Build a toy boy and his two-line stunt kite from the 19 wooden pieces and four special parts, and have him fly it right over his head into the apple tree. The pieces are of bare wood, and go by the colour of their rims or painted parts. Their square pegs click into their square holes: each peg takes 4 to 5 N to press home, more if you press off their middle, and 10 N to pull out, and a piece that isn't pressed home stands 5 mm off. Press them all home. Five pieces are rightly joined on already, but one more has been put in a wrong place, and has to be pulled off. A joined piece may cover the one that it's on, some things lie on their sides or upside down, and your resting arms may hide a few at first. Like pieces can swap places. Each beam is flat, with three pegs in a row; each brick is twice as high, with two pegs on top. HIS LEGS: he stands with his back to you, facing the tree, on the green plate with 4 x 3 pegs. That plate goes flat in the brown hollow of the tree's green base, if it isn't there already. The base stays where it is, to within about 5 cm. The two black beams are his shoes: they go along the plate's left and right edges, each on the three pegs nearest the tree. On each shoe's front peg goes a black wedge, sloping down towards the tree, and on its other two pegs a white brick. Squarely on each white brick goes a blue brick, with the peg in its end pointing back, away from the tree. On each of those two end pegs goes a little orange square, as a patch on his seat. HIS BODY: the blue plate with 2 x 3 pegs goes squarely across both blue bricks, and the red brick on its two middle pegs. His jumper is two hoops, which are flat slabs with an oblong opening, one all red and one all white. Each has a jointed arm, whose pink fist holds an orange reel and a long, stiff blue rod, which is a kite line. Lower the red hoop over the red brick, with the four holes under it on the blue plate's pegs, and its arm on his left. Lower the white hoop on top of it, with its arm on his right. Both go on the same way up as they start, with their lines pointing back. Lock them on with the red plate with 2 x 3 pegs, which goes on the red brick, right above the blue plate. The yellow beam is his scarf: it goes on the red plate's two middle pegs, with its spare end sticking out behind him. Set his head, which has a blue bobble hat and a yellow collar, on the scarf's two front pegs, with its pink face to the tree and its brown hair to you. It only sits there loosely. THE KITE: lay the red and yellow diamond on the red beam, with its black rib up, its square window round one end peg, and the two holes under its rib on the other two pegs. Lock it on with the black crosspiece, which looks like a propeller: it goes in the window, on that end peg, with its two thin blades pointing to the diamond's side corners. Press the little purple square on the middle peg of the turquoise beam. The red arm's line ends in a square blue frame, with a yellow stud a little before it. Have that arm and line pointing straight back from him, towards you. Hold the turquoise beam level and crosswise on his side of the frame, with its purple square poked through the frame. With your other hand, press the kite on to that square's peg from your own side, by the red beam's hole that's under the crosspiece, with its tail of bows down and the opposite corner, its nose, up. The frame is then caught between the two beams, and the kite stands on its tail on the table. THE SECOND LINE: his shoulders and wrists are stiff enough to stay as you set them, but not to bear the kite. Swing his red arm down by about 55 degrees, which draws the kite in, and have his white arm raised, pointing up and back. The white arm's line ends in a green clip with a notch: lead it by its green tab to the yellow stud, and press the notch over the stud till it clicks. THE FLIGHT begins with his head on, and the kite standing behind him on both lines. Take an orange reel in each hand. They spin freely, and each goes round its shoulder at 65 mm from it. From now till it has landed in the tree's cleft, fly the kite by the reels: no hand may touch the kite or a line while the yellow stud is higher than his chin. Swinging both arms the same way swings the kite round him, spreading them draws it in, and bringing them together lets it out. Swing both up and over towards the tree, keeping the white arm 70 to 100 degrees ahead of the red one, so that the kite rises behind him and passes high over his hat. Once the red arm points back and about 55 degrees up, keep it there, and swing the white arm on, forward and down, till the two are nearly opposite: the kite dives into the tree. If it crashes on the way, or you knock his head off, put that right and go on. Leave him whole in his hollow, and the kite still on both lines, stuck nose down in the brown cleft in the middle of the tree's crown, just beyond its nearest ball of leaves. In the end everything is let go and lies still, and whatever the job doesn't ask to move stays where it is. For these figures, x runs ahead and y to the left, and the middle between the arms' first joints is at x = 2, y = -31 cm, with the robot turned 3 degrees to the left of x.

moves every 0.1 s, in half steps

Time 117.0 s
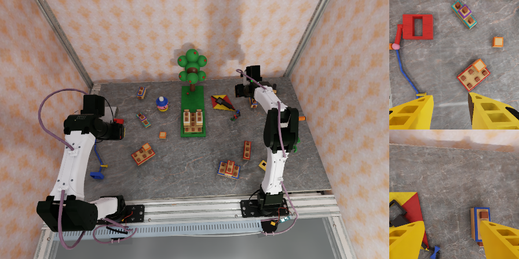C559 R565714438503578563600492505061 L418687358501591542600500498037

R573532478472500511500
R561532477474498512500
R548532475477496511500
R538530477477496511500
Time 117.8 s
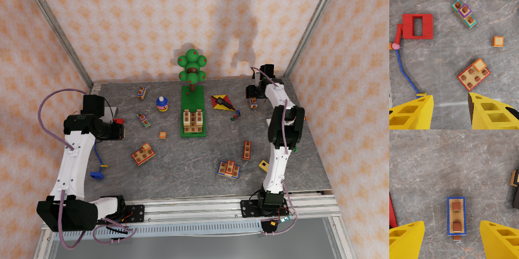C559 R577720436501584553600497503061 L418687357501591541600500498037

R510530489490496506500
R512530490490496506500
R512532490490498506500
R512528490491498504500
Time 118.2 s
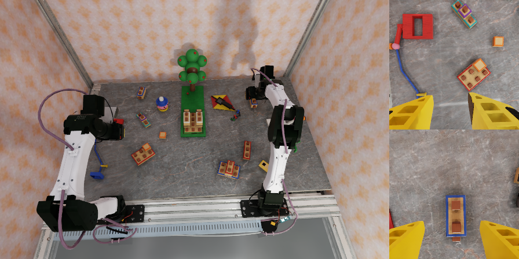C559 R578722436500586552600498503061 L418687357501591541600500498037

R509522491493496505500
R509516491493496505500
R508514493495496506500
R508514493495498506500
R508514493495498506500
R508514493496498504500
R508514493496498504500
R508514493496498504500
R508514493496498504500
R508514493495498506500
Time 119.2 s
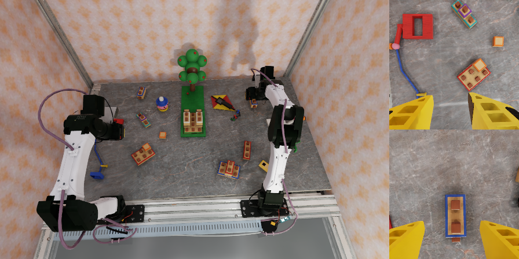C559 R578723436500586551600498503061 L418687357501591541600500498037

R506514492494498504500
R504512493494498504500
R499508493496496503500
R499506493
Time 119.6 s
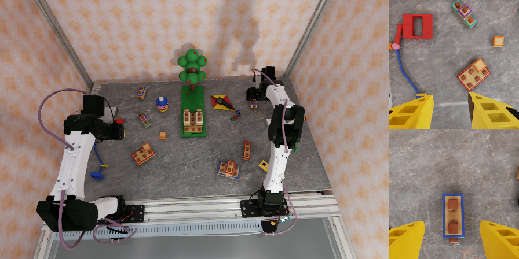C559 R579724436499586551600499503061 L418687357501591541600500498037

R499504493
R499504493
R501506494
R501506494
R501504494
R501504494
R501504494
R501504494
R501504494
R501504494
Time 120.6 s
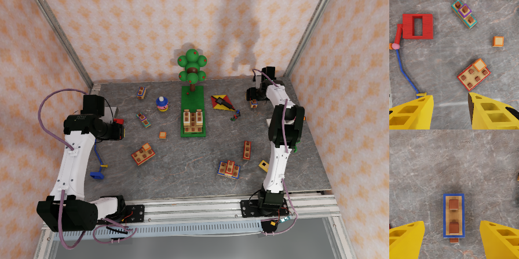C559 R579724436498586551600500504061 L418687357501591541600500498037

R501506494
R499504493
R498504495
R498504495
R499518497
R500532500496500500500
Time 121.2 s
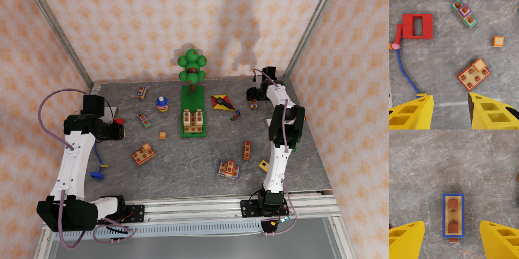C559 R579724436497586551600500505061 L418687357501591541600500498037

R500546504
R501554507
R501538507
R500530509501500498500
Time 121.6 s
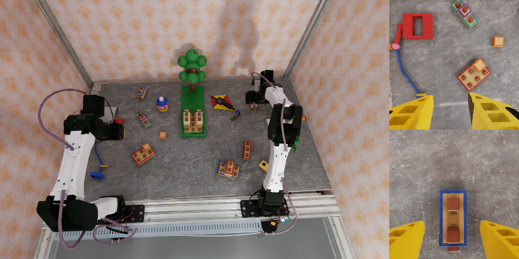C559 R579731436497588547600501505061 L418687357501591541600500498037

R500522513
R502524514
R501522512
R500520509
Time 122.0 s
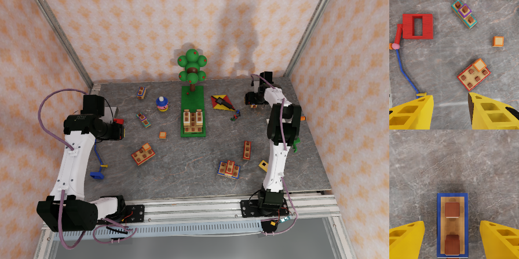C559 R579734437497588548600501505061 L418687357501591541600500498037

R500518509501500498500
R499520511
R500524509
R501518512
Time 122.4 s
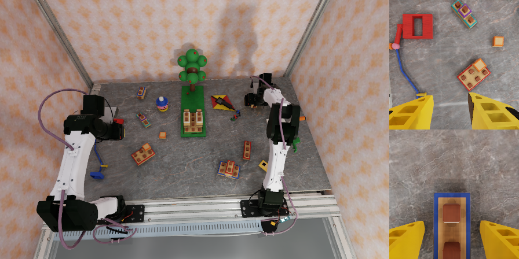C559 R579738437497589546600501505061 L418687357501591541600500498037

R501506512
R501500512
R501498512
R499498511
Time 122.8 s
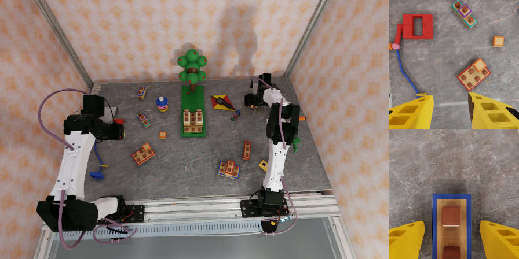C559 R579739437497588546600501505061 L418687357501591541600500498037

R500498509
R500498509
R500498509
R500498509
R500498509
R500498509
R500498509
R500498509
R500498509
R500498509
R499500506
R500500504
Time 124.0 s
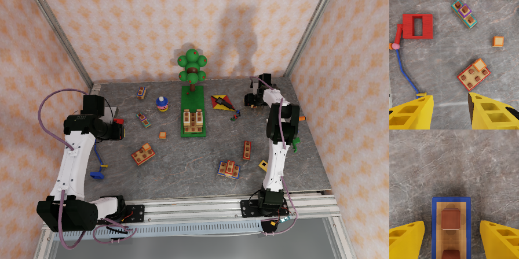C559 R579739438497588547600501505061 L418687357501591541600500498037

R500496504
R498498504
R498498504
R498498504
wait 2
R498498504
R498498504
R498496504
R498496504
R498496504500500500460
R498494504500500500460
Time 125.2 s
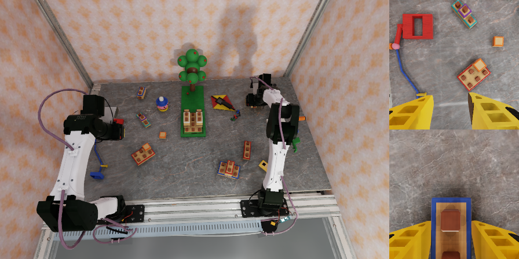C559 R579739438497588547600501505036 L418687357501591541600500498037

R498494504500500500460
R499494502500500500470
R499494502500500500470
R499494502500500500470
R499494502
R499494502
R499494502
R499494502
R499494502
R499494502
R497494501
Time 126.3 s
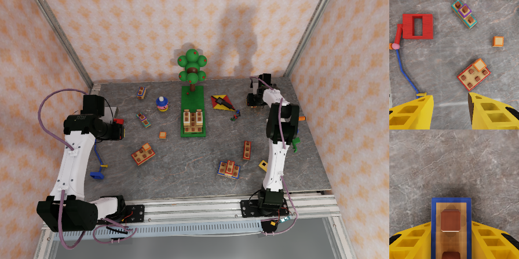C559 R579739438497588547600501505031 L418687357501591541600500498037

R498494499
R498494499
R498494499
R498494499
R498494499
R498494499
R500494500 L511510528505502507500
R498496499 L522520554510504512500
L525524571513504515500
R499500497 L532528588518502518500
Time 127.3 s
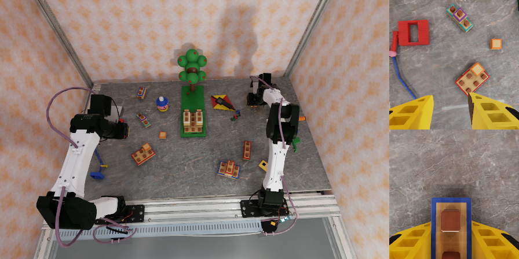C559 R579738439497588548600501505031 L421689360501590543600502494037

R500500496 L533530595522498518500
L535526591522496518500
R498500495 L542522590526496515500
R498500495 L547520590529494514500
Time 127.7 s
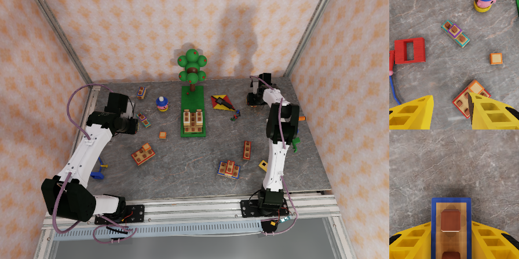C559 R579738439497588548600501505031 L429695372495586550599511491037

R498500495 L548520582529494514500
R492472498503500499490 L553520578528494512500
R487442500504500500490 L555518574530492511500
R483414503507502499490 L560518572531492509500
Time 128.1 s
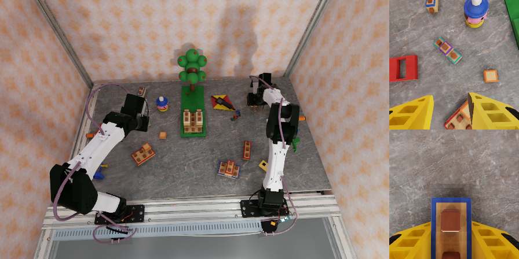C559 R579738438497588547600501505031 L437698379493581558598516490037

R486414506509502500490 L541512556526492506500
R462410499509502500490 L547512553527492504500
R441408488507502499490 L558514549530492504500
R429404485507502499490 L572518549530494504500
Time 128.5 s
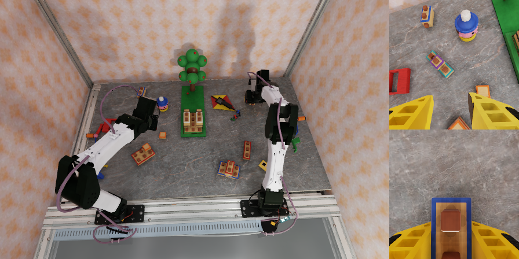C559 R574733438497588546600501506031 L447701385491574567598520490037

R420396485509504500490 L580524542530494504500
R423396484511506501490 L577520538533492501500
R431402481508508502490 L574516535534492499500
R430410474508510502490 L578514528535492497500
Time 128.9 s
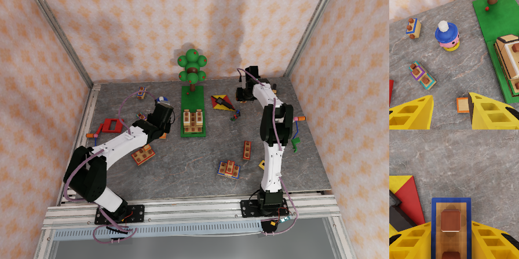C559 R560726436495588547600501507031 L460706388492567574597522490037

R428418471506510501490 L581514522536490495500
R427424466506510501490 L580514515535490493500
R427426463506508501490 L580514506536490491500
R430426461506510501490 L576514500535490488500
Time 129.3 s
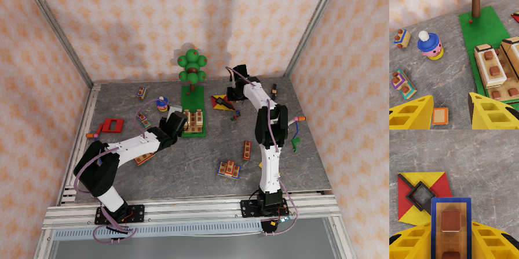C559 R547721432495589546600502507031 L473709387495557582597522491037

R435426461506510501490 L575514497535490488500
R436424459508510502490 L574514490534490486500
R435422456509510500490 L572514482533488483500
R436420457511510501490 L568514476533488483500
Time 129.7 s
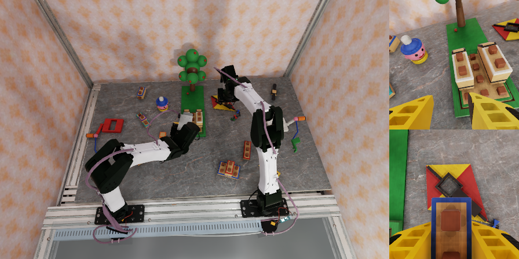C559 R535718427496589545600502506031 L485713383498547588598518492037

R438420454511510501490 L567514469532490480500
R439420452511510501490 L562516461532490480500
R444422452511512501490 L556516459530490479500
R445424448510512503490 L553514453529488477500
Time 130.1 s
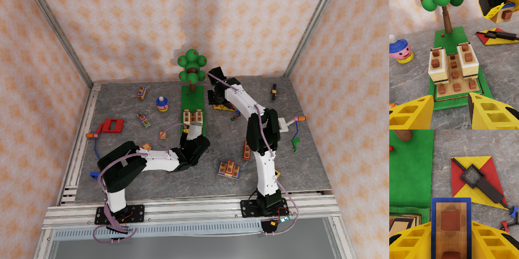C559 R522714420496589545600501506031 L496716376503537593599512492037

R445426444510512503490 L551516447529488474500
R450428444510510503490 L546516444527490473500
R451436442511510501490 L525512463521488479500
R449444441511510501490 L506506483514488485500
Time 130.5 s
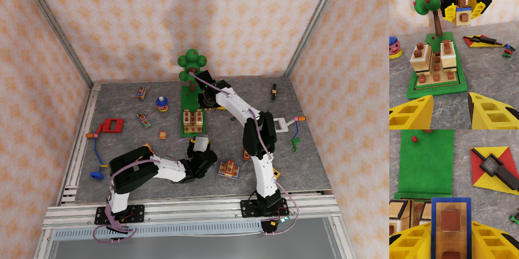C559 R511711412496589546600502506031 L504718368507528596600504492037

R454452444509512500490 L496500500510486489500
R463468448507510499490 L493504501508488493500
R477480457507510499490 L493506501506490496500
R492482471507512499490 L496508500506492496500
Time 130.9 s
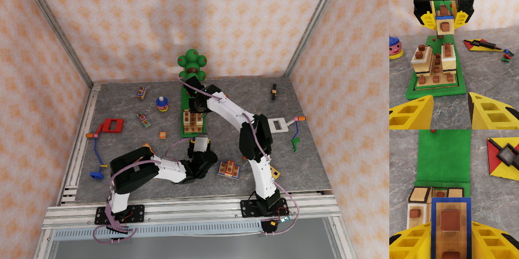C559 R502711405496589546600501505031 L504717368506526596600502494037

R507492481506510496490 L496510500505492498500
R512496490506510496490 L496510498505492498500
R513502491506508496490 L495512497504492500500
R510500494507506499490 L494512499504492500500
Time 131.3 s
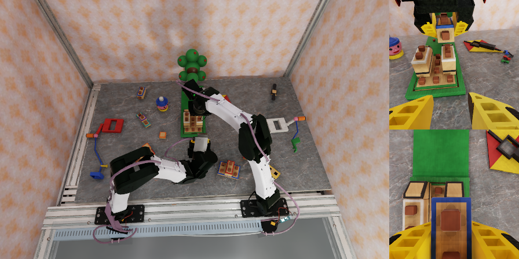C559 R503714403499589545600499503031 L504717368506526596600501494037

R506500496507506499490 L494512499504492500500
R504496500509504500490 L494512499504492500500
R502496501510504503490 L494512499504492500500
R503502499509504500490 L494512499504492500500
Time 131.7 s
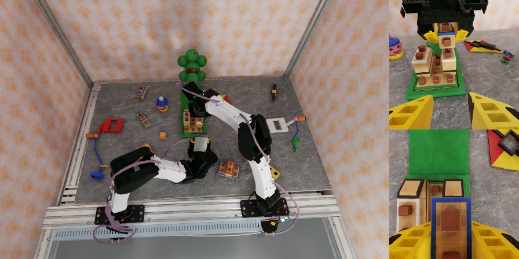C559 R503716403499589545600499503031 L504717368506526596600501494037

R504498500509504500490 L495512497504492500500
R502488501511504501490 L496512498503494499500
R502486501509504500490 L496508500
R504484500509504500490 L498504499
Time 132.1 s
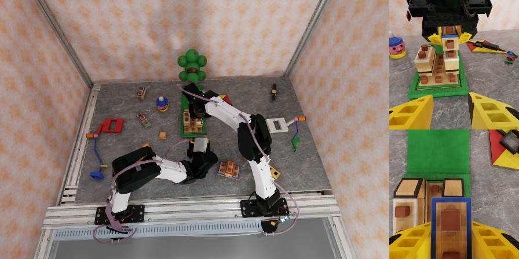C559 R503718403499589545600499503031 L503718368503524597600501497037

R503482499509504500490 L498504499
R503482499509504500490 L498504499
R504484500509504500490 L498504499
R504484500509504500490 L498504499
R504484500509504500490 L498506499
R505484498507504499490 L500506500
R505484498507504499490 L500506500
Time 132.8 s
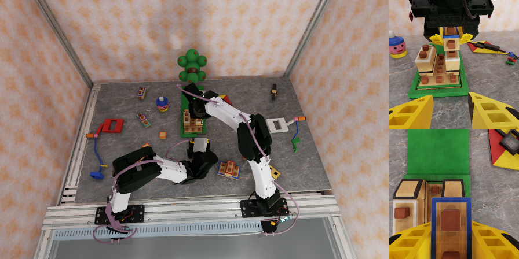C559 R503718403500589545600499502031 L503718368502524597600500498037

R504482497506504501490
R504482497506504501490
R502482496506502501490
R502482496506502501490
R502482496506502501490
R502480496506502501490
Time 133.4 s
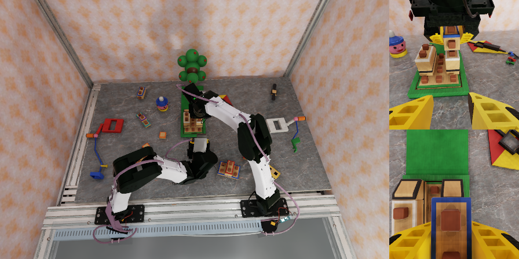C559 R503718403500589545600499502031 L503718368502524597600501498037

R502480496506502501490
R502480496506502501490
R502480496506502501490
R502480496506502501490
R501480498506502501490
R502480501505502503490
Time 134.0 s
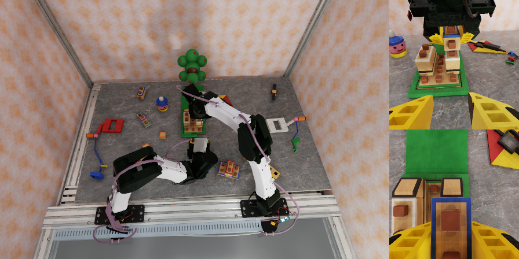C559 R503717403500589546600499502031 L503718368502524597600501498037

R501484503
R503490504
R502494501
R502494501
R502494501
R502494501
R504494502
R502494501
R502496501
R502496501
hold
R502496501
R502502501
R501510498
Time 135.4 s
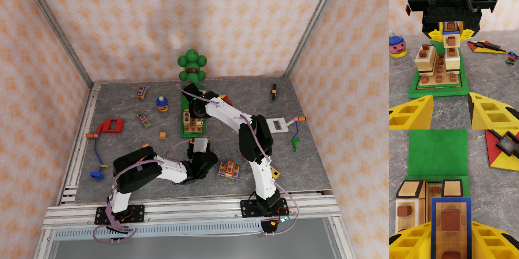C559 R503716403500588547600499501031 L503718368502524597600501498037

R500514496498500499490
R499510497
R497504501
R497504501
R497504501
R497504501
R497504501
R497504501
R497504501
R497504501
R497504501
R497504501
R497504501
R497504501
R499504502
R499506502
R498508504502500501490
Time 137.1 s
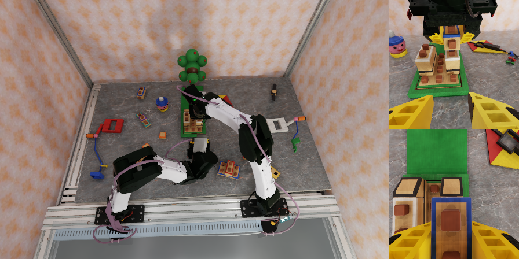C559 R503717402500588547600499501031 L503718368502524597600501498037

R499508502
R500510500
R504512497
R504512496
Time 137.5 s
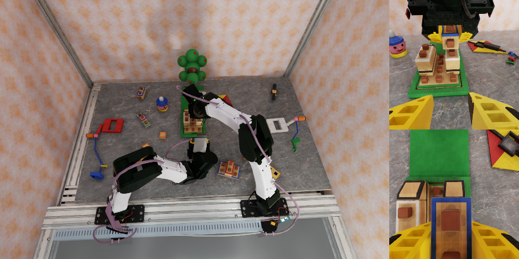C559 R502717403499587548600500501031 L503718368502524597600501498037

R504510496
R504508496
R503504499
R501504498
R501504498
R503504499
R503504499
R503504499
R503504499
R503504499
R503504499
R501504498
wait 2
R504502497
R504504496499500497490
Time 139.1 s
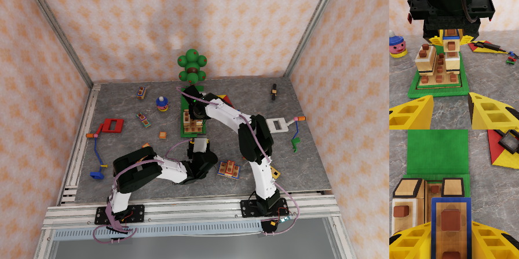C559 R503719402500588548600500501031 L503718368502524597600501498037

R504502497
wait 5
R500502500
R498506499
R498510499
R498512499
R498512499
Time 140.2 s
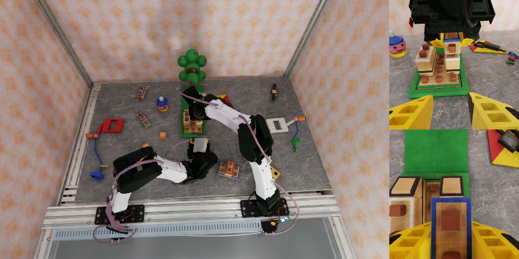C559 R503719402501588548600499501031 L503718368502524597600501498037

R500510500
R500510500
R500508500
R500508500
R501508498
R500508500
R500508500
R500508500
R500508500
R500508500
R500508500
R501508498
R500510500499498502490
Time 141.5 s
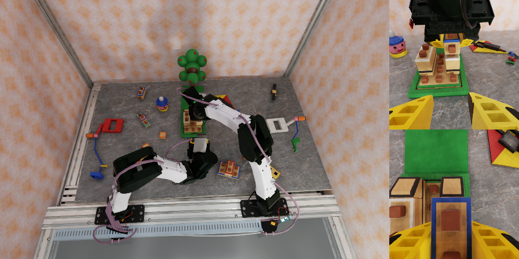C559 R503720402500588548600499501031 L503718368502524597600501498037

R499510502
R498510504
R497510505
R496514507498498504490
R496518509
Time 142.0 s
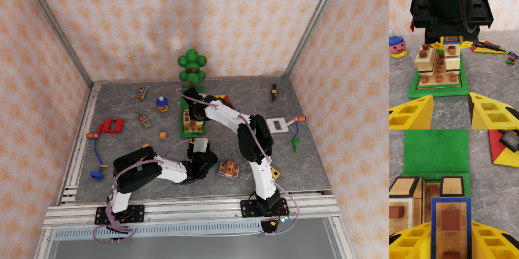C559 R503721402500587548600499501031 L503718368502524597600501498037

R494518508
R494516508
R495512506
R498508504
R499504502
R500502500
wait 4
R500506500
R498510499499500502490
R498530495493500501490
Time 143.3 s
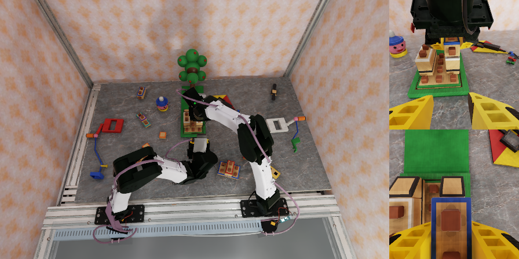C559 R503721402500587549600499502031 L503718368502524597600501498037

R500552491487498498490
R504572487484498496490
R507590481478498496490
R510606476474498494490
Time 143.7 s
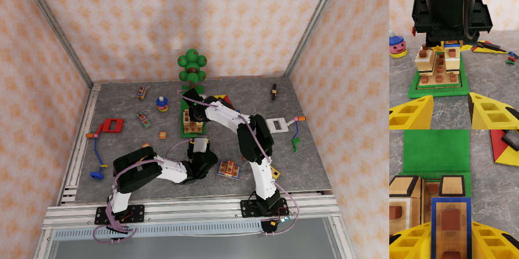C559 R503722402499587549600500502031 L503718368502524597600501498037

R512620470469498491490
R512618470469498491490
R512618470469498491490
R508586479477498493490
R504556487485500495490
R502534492490500497490
R499512497496500498490
R500514496
R498516495
R500516496
R502516496
R501516498
R501516498
R501516498
R502516496
R502516496
R500516496
R499516497
R502514496
R501514498
R501508498498500499526
R498500499500500500526
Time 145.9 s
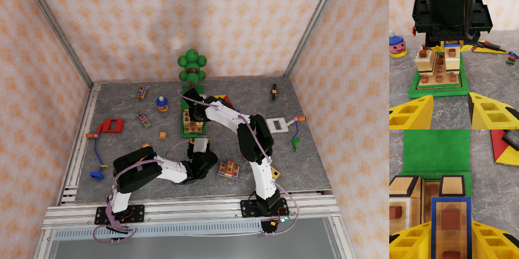C559 R503722402499587549600500502044 L503718368502524597600501498037

R500500500500500500522
hold
R498468499504500502500
R497438496506500505500
R498416495508500506500
R499394488508500506500
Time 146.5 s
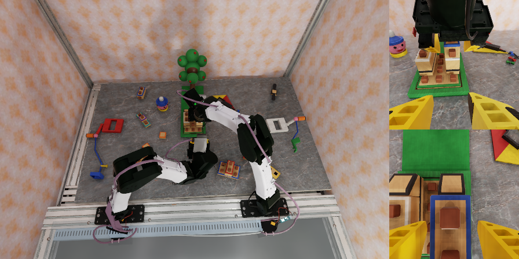C559 R503722402499588548600500502056 L503718368502524597600501498037

R500374482508500506500
R504362478507492513500
R510364471504486515500
R519372467502474519500
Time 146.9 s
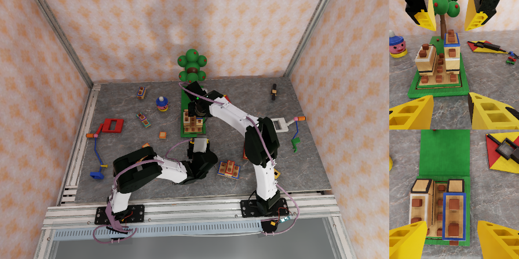C559 R502708400492587550600505506056 L503718368502524597600501498037

R522376469501466521500
R528392476502460523500
R527410478505456522500
R512446484505452522500
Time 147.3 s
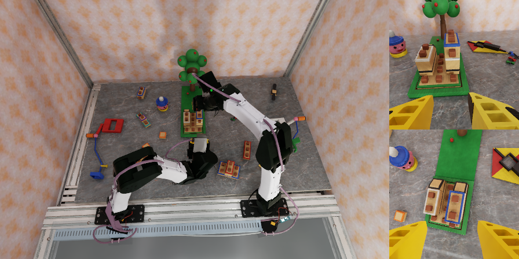C559 R506695399477585548597516519056 L503718368502524597600501498037

R497474492507450521500
R488486505513450524500
R484482514520450528500
R487468518527450531500
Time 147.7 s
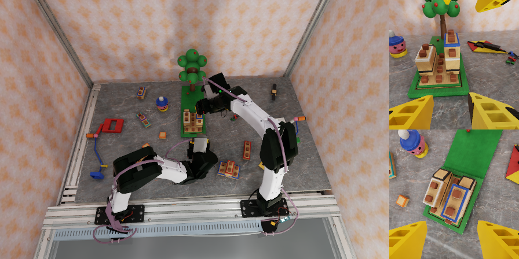C559 R508701398459583538588525540056 L503718368502524597600501498037

R486456520532450534500
R488448516537450534500
R488442514539450533500
R492438512544452533500
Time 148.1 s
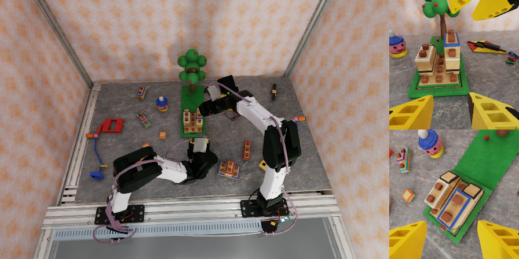C559 R509704400444575535577531556056 L503718368502524597600501498037

R496438509545452531500
R496438503544460529500 L487482512500500500525
R495434502541466525500 L473464522498500499525
R494434499538470523500 L462446532496500498513
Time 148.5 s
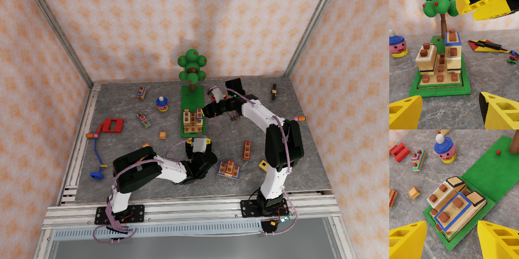C559 R510704401430563532561531573056 L502718369502525597600501498061

R497434501537472521500 L455426540
R504440500537472521500 L449418544495504497500
R509448496537472521500 L444428541492508503500
R510452494535472520500 L440444535487510507500
